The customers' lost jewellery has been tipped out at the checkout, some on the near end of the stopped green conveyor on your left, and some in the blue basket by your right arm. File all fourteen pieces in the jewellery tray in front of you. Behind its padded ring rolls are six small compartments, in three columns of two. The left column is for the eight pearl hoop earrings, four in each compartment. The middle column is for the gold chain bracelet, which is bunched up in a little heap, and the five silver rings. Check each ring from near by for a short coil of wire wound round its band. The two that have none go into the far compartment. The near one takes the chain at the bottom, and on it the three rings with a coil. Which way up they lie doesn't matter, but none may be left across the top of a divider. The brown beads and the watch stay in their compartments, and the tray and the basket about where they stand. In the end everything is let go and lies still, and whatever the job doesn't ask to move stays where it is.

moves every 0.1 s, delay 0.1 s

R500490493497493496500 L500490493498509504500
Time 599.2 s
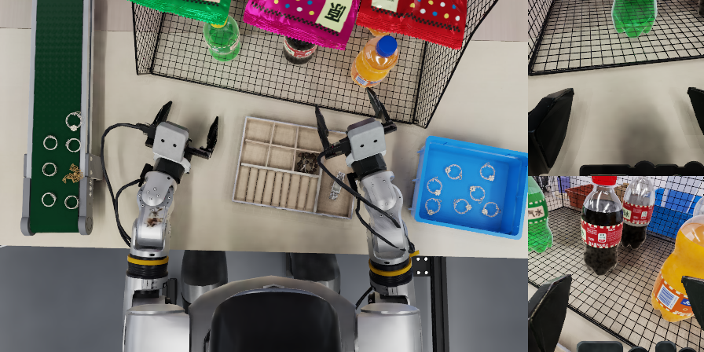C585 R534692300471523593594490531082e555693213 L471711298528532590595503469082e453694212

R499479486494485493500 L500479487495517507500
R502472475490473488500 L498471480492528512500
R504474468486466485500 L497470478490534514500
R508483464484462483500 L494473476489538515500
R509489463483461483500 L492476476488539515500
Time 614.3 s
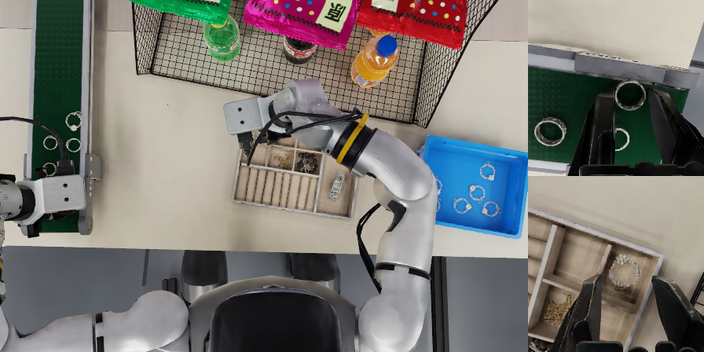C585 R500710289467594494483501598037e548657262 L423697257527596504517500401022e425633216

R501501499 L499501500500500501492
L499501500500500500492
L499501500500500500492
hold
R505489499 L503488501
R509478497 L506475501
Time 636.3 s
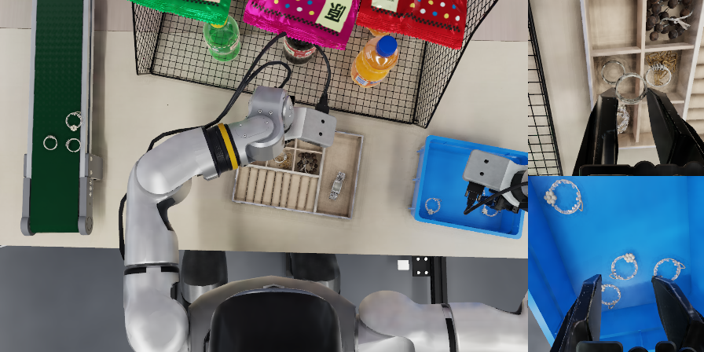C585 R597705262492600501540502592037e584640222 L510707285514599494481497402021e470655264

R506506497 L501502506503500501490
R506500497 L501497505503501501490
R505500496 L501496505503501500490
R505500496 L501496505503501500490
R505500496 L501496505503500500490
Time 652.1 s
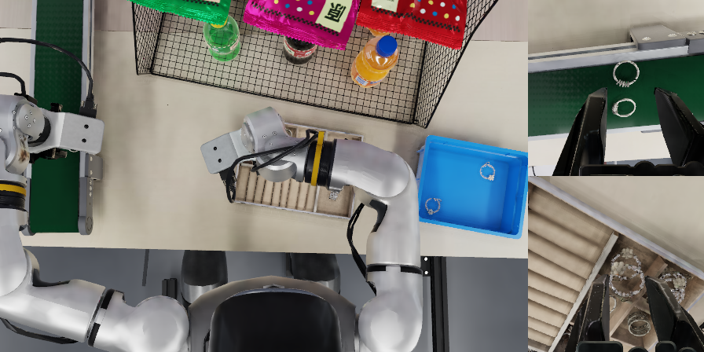C585 R499710279495600496466502594026e540656263 L422690281500600500490500400033e428638236

R499498500
hold
hold
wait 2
R500503500 L502509501500500492500
R499505500 L504518502499500484500
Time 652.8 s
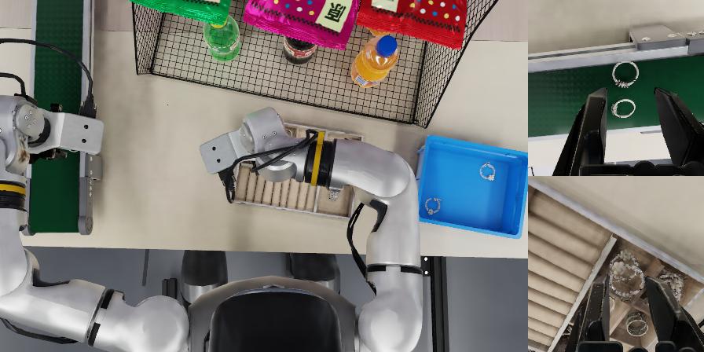C585 R498709279494600497465501594026e540656263 L422691280501600499491499400033e428639236

R499505500 L503518503500499487500
R500504500 L501513503501499493500
R501502500500501499514 L499506502
R501502500500500499512 L500503501
R501502500500500499507 L500502500
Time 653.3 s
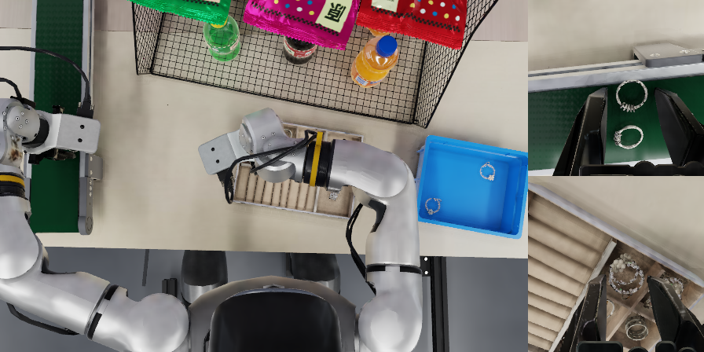C585 R498710279494600497465501594030e540656263 L423697281514599498491500400033e429643239

R501502500 L500502499
L500502499500500500480
L500502499500500500480
L500502499499500501490
L500502498499500501492
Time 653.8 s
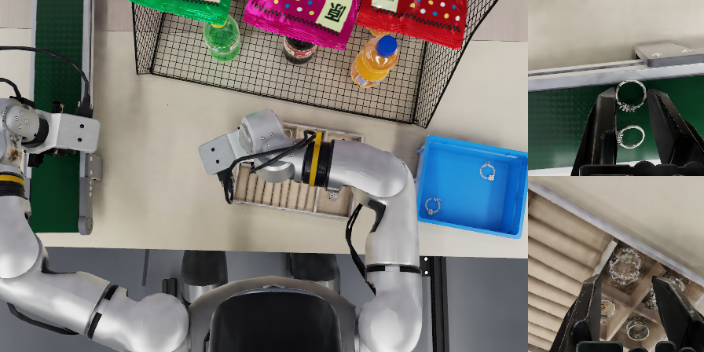C585 R498710279494600497465501594037e539656263 L423697281515599499491500400022e429643239

L499501499499500501492
L500501499500501500492
L500501499
L500502499
L500502498
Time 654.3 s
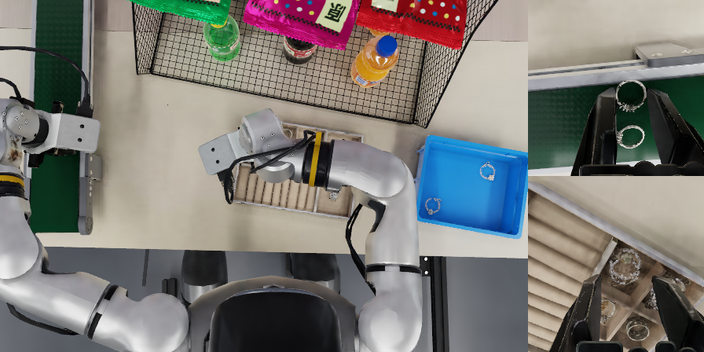C585 R498710279494600497465501594037e540656263 L423697281514599499492501400022e429643239

L500501499
hold
L499501499
L500501499
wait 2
R505489499 L502489499
R509478498 L504477498
R529473490501493500500 L527473499
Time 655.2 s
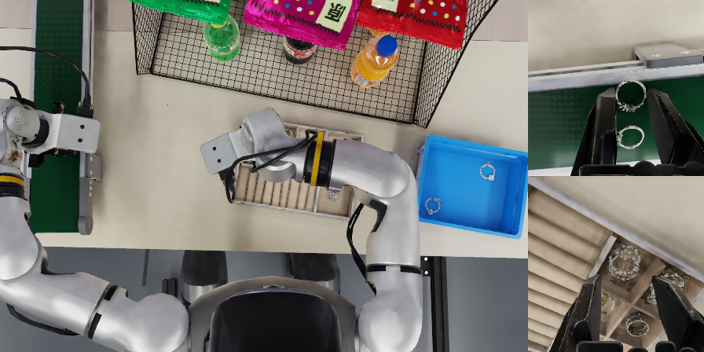C585 R499709279495600498466501594037e542655262 L423696281514599499491500400022e429642238

R546475482500486499500 L548475499501500500490
R561482475501477497500 L569489497500502500490
R562488471501470496500 L575500497501502501490
R565492471501467497500 L577507497502502501490
R565493471499467499500 L577508498502502500490
